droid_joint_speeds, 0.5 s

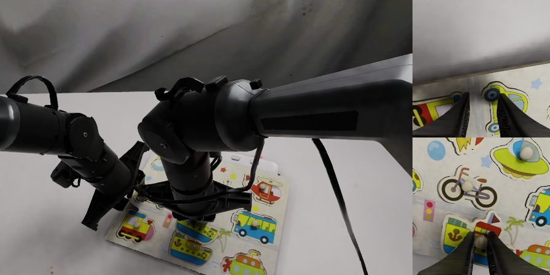R joints 51 112 -78 -10 57 64, 261 -10 68, 14 -2 -99, -12 -99 1, 12. L joints -19 109 -57 -14 27 -76, 324 113 33, 21 -22 -95, 85 -45 29, 25. Camera 6 -37 477, 74 3 -67, 1 -100 -3

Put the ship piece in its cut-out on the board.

[0.07, 0.08, 0.00, -0.04, -0.06, -0.07, 1.00, 0.00, 0.00, 0.00, 0.00, 0.00, 0.00, 0.74]
